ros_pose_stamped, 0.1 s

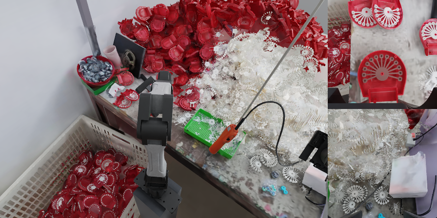R 340 -196 658, 72 2 -69, 3 -100 0, 74. L 270 418 497, 9 49 -87, 100 -4 8, 48. Camera -202 7 1302, 49 39 -78, 62 -78 0
right_pose: {position: {x: 0.3399, y: -0.1965, z: 0.6584}, orientation: {x: -0.919, y: -0.014, z: -0.394, w: 0.005}}
right_gripper: {position: 0.0740}
left_pose: {position: {x: 0.2695, y: 0.4183, z: 0.4974}, orientation: {x: -0.689, y: -0.677, z: -0.210, w: 0.150}}
left_gripper: {position: 0.0479}

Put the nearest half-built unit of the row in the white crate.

right_pose: {position: {x: 0.3398, y: -0.1965, z: 0.6583}, orientation: {x: -0.919, y: -0.014, z: -0.394, w: 0.005}}
left_pose: {position: {x: 0.1965, y: 0.4449, z: 0.5034}, orientation: {x: -0.690, y: -0.687, z: -0.161, w: 0.160}}
left_gripper: {position: 0.0374}
